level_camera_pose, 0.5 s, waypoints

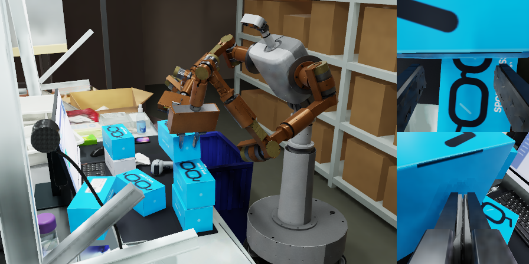R -112 514 1503, -32 44 -84, -95 -18 27, 0. L -36 512 1285, -17 94 31, 93 6 35, 40. Camera 1279, 0 34 94, 100 0 0
R472628626468544416405482527000 L491628571483594531593506535040

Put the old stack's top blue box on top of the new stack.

R477628618471547417404484524000 L494627565483593532594506533041
